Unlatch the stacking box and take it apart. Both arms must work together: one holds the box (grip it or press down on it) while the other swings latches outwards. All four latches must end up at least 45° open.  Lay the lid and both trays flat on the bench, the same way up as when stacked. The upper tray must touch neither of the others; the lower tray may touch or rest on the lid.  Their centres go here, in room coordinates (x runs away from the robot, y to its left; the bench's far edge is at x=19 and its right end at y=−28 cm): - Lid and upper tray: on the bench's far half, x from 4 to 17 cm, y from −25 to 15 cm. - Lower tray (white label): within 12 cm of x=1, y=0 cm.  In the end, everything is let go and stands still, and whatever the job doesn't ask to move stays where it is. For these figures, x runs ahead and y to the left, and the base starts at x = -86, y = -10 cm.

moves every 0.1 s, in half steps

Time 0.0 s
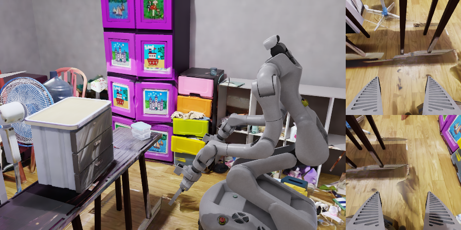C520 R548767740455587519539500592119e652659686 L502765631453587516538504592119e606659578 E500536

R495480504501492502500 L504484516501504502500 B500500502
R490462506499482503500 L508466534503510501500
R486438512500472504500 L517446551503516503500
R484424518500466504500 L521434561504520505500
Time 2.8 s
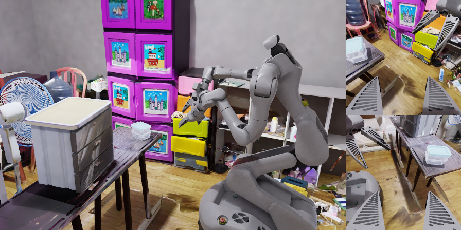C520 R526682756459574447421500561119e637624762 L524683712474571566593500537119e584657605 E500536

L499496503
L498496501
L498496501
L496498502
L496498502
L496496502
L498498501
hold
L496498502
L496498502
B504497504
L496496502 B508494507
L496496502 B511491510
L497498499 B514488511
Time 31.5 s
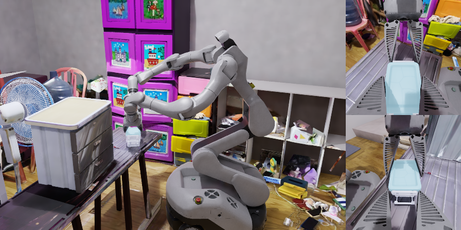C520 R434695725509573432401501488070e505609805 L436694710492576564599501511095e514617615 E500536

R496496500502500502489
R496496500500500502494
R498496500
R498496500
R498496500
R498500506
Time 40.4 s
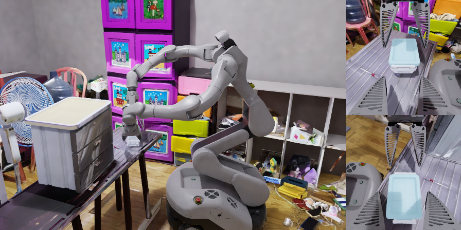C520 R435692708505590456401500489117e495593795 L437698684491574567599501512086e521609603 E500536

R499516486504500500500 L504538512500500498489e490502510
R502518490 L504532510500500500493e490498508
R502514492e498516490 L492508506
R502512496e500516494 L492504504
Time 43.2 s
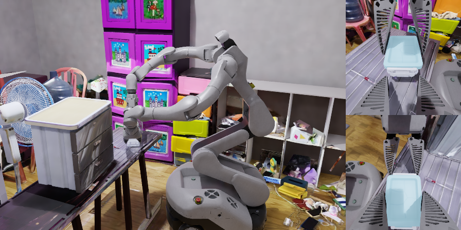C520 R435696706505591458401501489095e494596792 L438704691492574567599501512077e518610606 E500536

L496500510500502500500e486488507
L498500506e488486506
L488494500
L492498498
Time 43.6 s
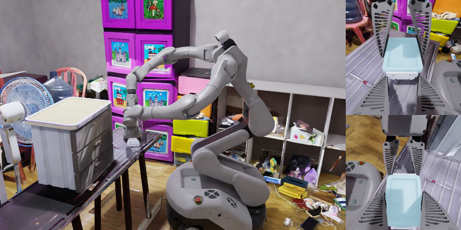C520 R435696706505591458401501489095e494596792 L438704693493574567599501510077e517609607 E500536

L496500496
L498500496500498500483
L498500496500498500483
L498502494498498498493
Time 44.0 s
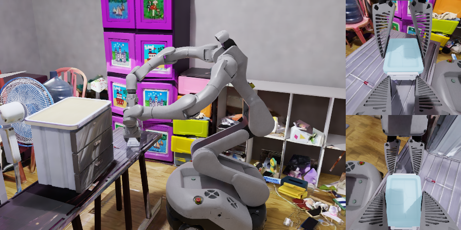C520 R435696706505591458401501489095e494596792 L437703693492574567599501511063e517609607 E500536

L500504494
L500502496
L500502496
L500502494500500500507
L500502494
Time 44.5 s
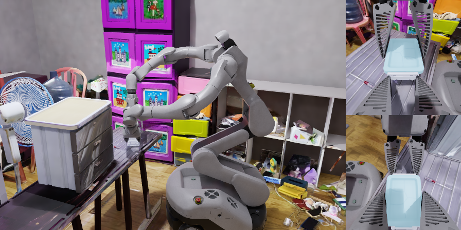C520 R435696706505591458401501489095e494596792 L437703693492574567599501511063e517609607 E500536

L500504494
L502504494
L502504496
L502504496
L502504494
L502504494
L502504496
L502504496
L502504494
L502504494
L502504496
R500500502 L502504494
R500500506 L500502494
R500502510 L500504488
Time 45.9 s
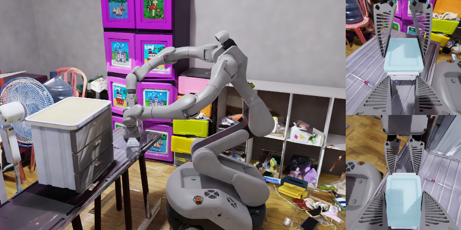C520 R435696707505591458401501489095e494596792 L437703693492574567599501511063e517609607 E500536

R500502510 L503506482
R502502508 L503506480
R502502506 L503508480
R502504504 L503510482
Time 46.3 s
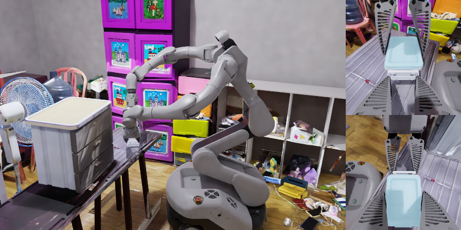C520 R435695707505590458401501489095e494596793 L437703691492573568599501510063e517609607 E500536

R502504504 L503512482
R502504506 L503512484500498498514e498490496
R502504506 L503512484500498498509e498490496
R500506506 L493500486
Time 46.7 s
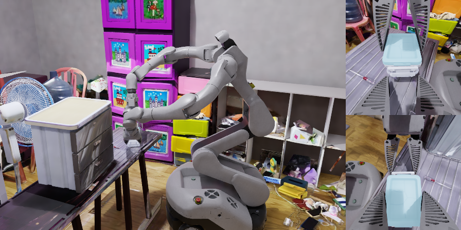C520 R435695707505590458401501489095e494596793 L438705690493573568599500510073e517608606 E500536

R502506504 L494496492
R502506504 L496500494
R502506504 L496500494
R502504504 L498496504
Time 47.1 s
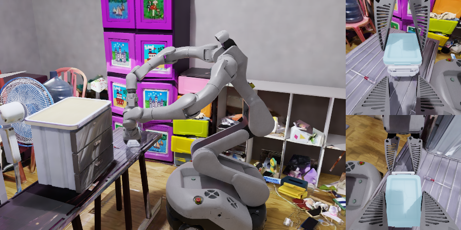C520 R434695708505590458401500489095e494596793 L438705690492573568599500511073e517608606 E500536

R502504504 L497494514
R502506504 L497494514
R502506502 L498496508
R502506502 L498498502498500500489
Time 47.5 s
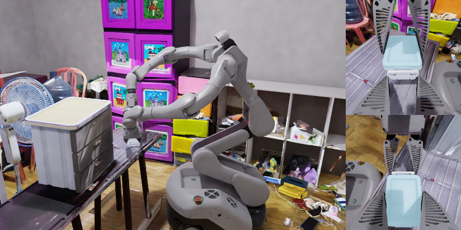C520 R434695708505590458401500489095e494596793 L437704692492573568599501511069e516608607 E500536

R504504502 L498500500498500500489
R504504502
R504506504 L498500496
R502506504 L498500496
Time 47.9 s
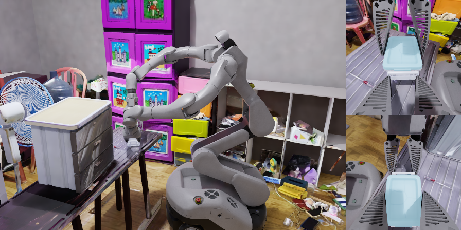C520 R435695707505590458401501489095e494596793 L437703692493573568599500510064e516607607 E500536

R502504504 L498502496
R502504504 L498504490
R502504504 L499508484
R502504504 L499514480
R502504504 L501520476
R500504504 L505524478
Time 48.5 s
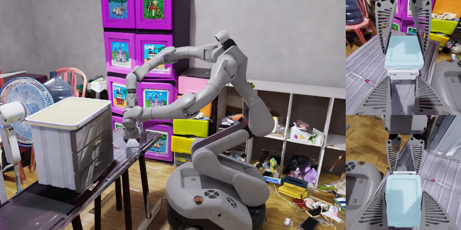C520 R435695707505590458401501489095e494596793 L437704691492573568599502510064e516608607 E500536

R500504504 L505530478
R500504504 L507534480
R500504504 L507538482
R502504502 L509536484
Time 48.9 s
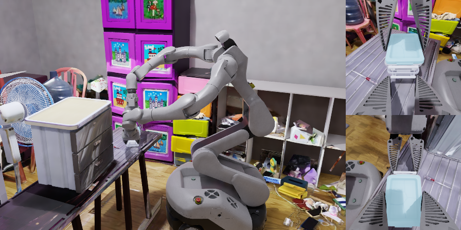C520 R434695708505591458401500489095e495596793 L436705690492572569599502510064e516608607 E500536

R502504500 L509536486e496498504
R502504500 L510530488496500498511e496498502
L500508490498500500510
L494500490500498500507
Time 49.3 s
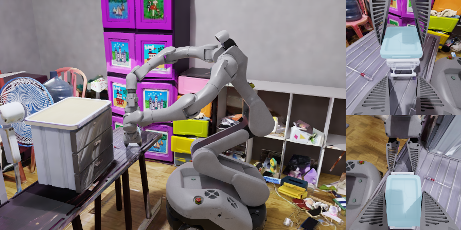C520 R434696708505591458401500489095e494596793 L438710689493573568599501510073e516608608 E500536

L496500492
L496502492
L498502494
L498482492
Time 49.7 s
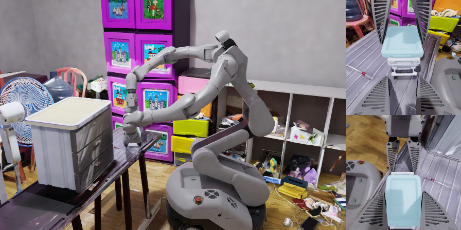C520 R434696708505591458401500489095e494596793 L438709688492573568599501511074e516608607 E500536

L500464490
L498454488
L499454486
L498456488
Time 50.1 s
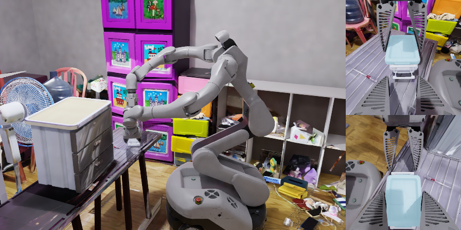C520 R434696708505591458401500489095e494596793 L438701687492573568599501511074e518604604 E500536

L498460490496498500500
L498466498
L494472506
L493484514
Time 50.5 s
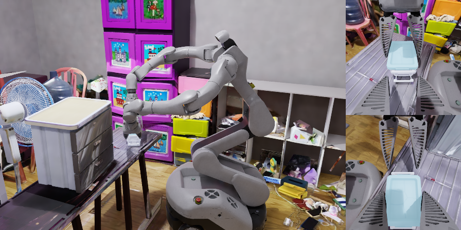C520 R434696708505591458401500489095e494596793 L438695688492574567599501511074e518601602 E500536

L493492518
L495496520e486492509
L495498516e488490508
L492494510
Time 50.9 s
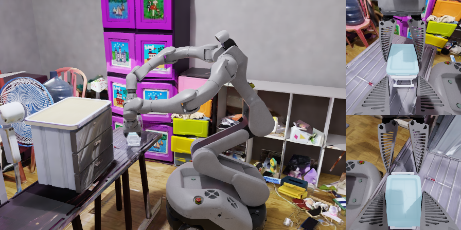C520 R435696708505591458401500489095e494596793 L437694692492574567599501511074e517600603 E500536

L494496508
hold
hold
L500500498500500498487
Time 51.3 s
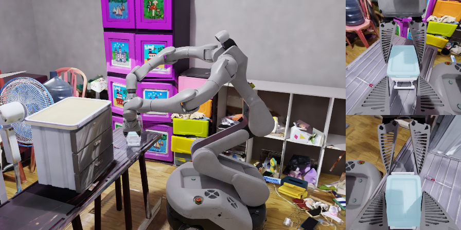C520 R434696708505591458401500489095e494596793 L437694693492574567599501511071e516600604 E500536

L500500498500500498487
L496500498500500500493
hold
hold
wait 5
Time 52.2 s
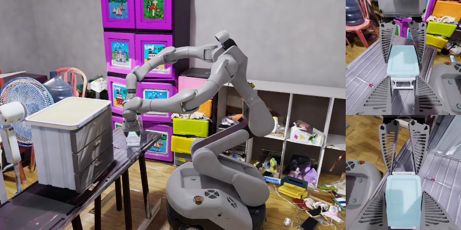C520 R434696708505591458401500489095e494596793 L437694693492574567599500511063e516600604 E500536

L500504494
L500506490
L502512488
L505518484
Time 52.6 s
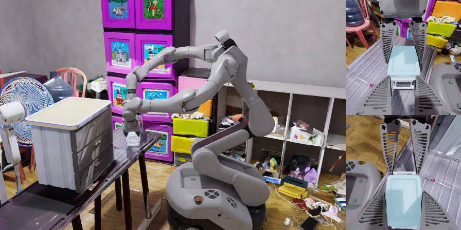C520 R435696708505591458401500488095e494596793 L437694692492573567599501510063e516600604 E500536

L505524482
L505530482
L507530486
L506534488
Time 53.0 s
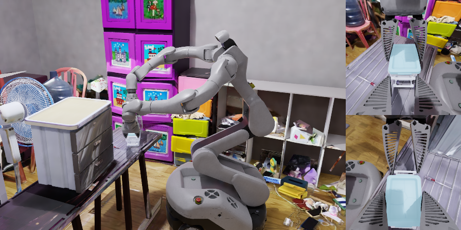C520 R435696708505591458401500489095e494596793 L436695691492573568599501510063e516601604 E500536

L508530490
L508526492
L508522494
L508520494
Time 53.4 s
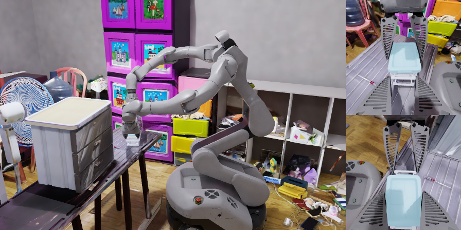C520 R434696708505591458401500489095e494596793 L436696690492573568599501511063e516601604 E500536

L508520494
L508520494
L508520494
L508520494
L508520494
L508520494
L508520494
L508520494
L508520494
L508522492504500498500
L508522492508500498500
L508524492514498499500
L508524492518498499500
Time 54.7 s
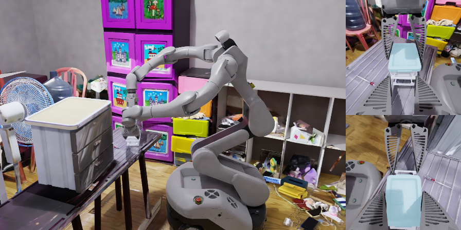C520 R434696708505591458401500489095e494596793 L436697690491567573599502510063e517604605 E500536

L510526492520498499500
L510526492520498499500
L510526494520498499500
L508526496518500499500
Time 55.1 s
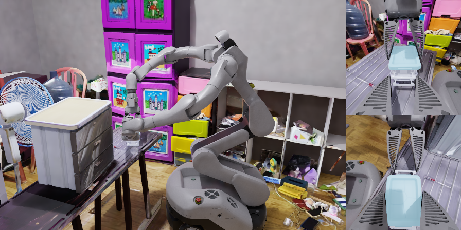C520 R434696708505591458401500489095e494596793 L436699689490556583599502510063e516610608 E500536

L508524496516500499500
L508520498514498497500
L508518500510498496500
L508518500508500498500
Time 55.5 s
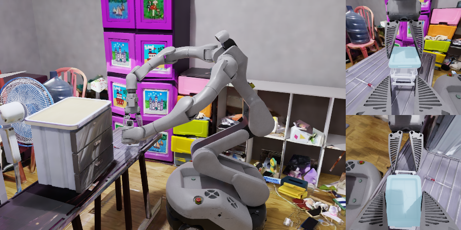C520 R434696708505591458401500489095e494596793 L436700689490548587599501510063e514614614 E500536

L508514500
L508514500
L508512500
L508510500
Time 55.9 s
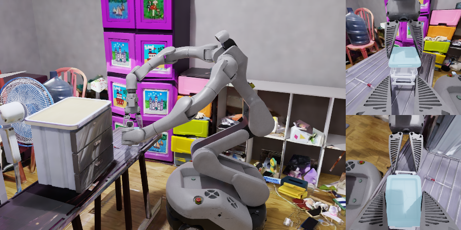C520 R435696708505591458401500489095e494596793 L436701689490547588599501510063e513615616 E500536

L508510500
L508510498
L508510498
L508510498
L508510498
L508510498
L508510498
L508510498
L508510498
L506508500
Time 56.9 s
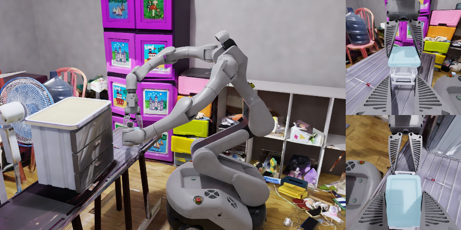C520 R435696708505591458401501489095e494596793 L437701689490547588599501511063e513616616 E500536

L504506500
L504504500
L504504498
L502504498e494494500
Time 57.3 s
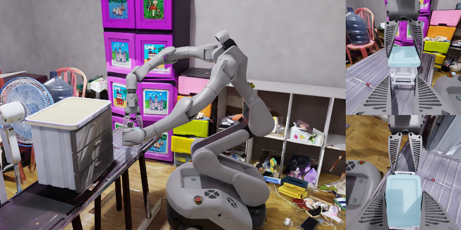C520 R435696708505591458401501488095e494596793 L437702689490546588599500511063e513616616 E500536

L502504500e494494502
hold
L494494496
L494494498
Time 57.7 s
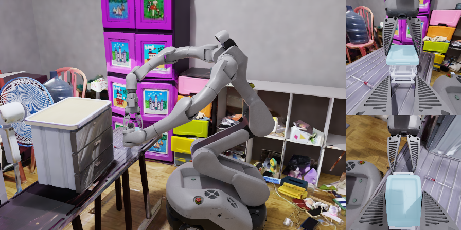C520 R435696708505591458401501488095e494596793 L438703689491547588599500511063e513615616 E500536

L494494500
L494494500
L494494500
L494496500
L494494500500500500525
L494494500500500500525
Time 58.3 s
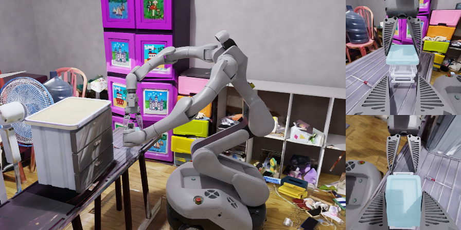C520 R435696708505591458401501489095e494596793 L438703689491547588599499511078e513615616 E500536

L494494500500500502514
L494494500
L494494500
L494496502
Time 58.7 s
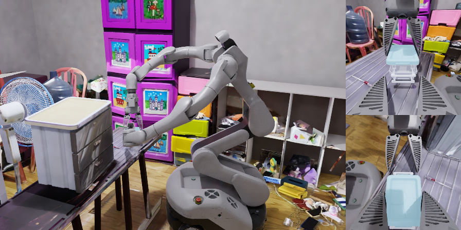C520 R435696708505591458401501489095e494595793 L438703689491547588599500511086e513615615 E500536

L494496502
R500480500 L496486498494500500500
R500460502 L496476494488500500500
R479456531498514502500 L497470486486500499500
R460464558498528502500 L497472486486500499500
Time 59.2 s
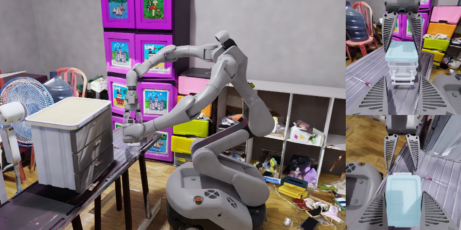C520 R433691711503590457400500494095e495593796 L438699689491553584599499511086e516610609 E500536

R451484580500536500500 L497472486484500499500
R451494582500536500500 L494470488484500501500
R451502582500536500500 L494468488484500501500
R453504582500536500500 L494470488484500499500
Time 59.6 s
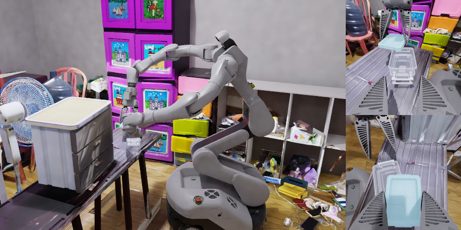C520 R423690726492590458402500519095e499593804 L439694687492562578599499510086e518603603 E500536

R455508582500536500500e519522525 L494470488484498499500
R457508580500534500500e517524521 L494470490486498501500
R467520581502532496500 L494470494486500501500e496456490
R467516575500532498500 L494470498484500499500e490456496
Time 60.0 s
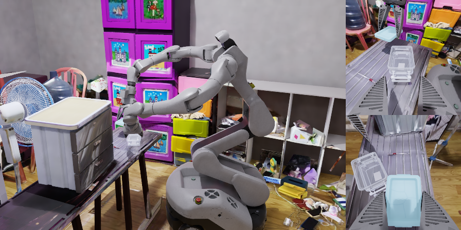C520 R415691741482590461409500541095e502596807 L440691686493569572599499511086e519597600 E500536

R465524563500528500500 L483456513488500502500
R472536559500524498500 L485464525490500502500
R482550539500516498500 L489478536492500502500
R491556522500510498500 L490484542
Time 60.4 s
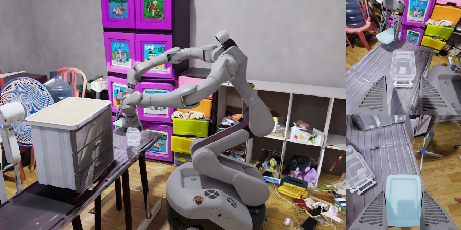C520 R409699752477591465416500554095e503600808 L438685691493574567599500512086e517593601 E500536

R498556504 L492488538
R500552498 L493490536
R500544496 L493492532
R500540498 L495492528
